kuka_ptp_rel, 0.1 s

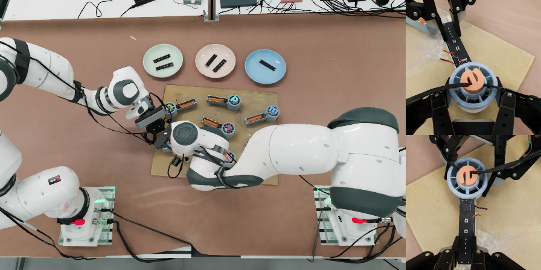R joints 84 36 -11 -104 4 147 17, 196 133 60, 10 14 -98, 82 -57 0, 19. L joints 26 38 -51 -137 -18 132 137, 249 209 38, -67 -41 -62, -52 86 0, 60. Camera -68 26 1037, 34 2 -94, -1 -100 -3

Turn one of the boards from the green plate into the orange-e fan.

R: PTP_REL {A1 0.05, A2 -0.29, A3 -0.05, A4 -0.09, A5 -0.04, A6 -0.20, A7 -0.02}
R: GRIP(31.3)
L: GRIP(19.3)
